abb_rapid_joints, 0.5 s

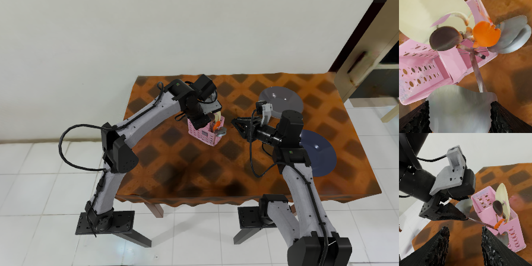R joints -3 46 37 -11 -50 14, 270 -195 280, 65 73 -22, 58 -66 -48, 34. L joints -50 128 134 -75 -4 14, 341 -68 194, 29 -22 -93, -87 -46 -16, 49. Camera -167 -47 870, 55 -2 -83, -3 -100 0
T_ROB_R: MoveAbsJ [-3.2,46.0,37.4,-10.8,-49.9,14.0], vmax, fine, tool0;
T_ROB_R: g_MoveTo 33.8;
T_ROB_L: MoveAbsJ [-49.7,128.4,134.1,-74.6,-4.4,14.3], vmax, fine, tool0;
T_ROB_L: g_MoveTo 49.4;

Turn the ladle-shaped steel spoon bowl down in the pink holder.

T_ROB_R: MoveAbsJ [1.6,47.9,44.3,-10.3,-50.5,40.7], vmax, fine, tool0;
T_ROB_R: g_MoveTo 33.2;
T_ROB_L: MoveAbsJ [-51.9,110.9,130.8,-79.0,-6.1,12.6], vmax, fine, tool0;
T_ROB_L: g_MoveTo 6.1;
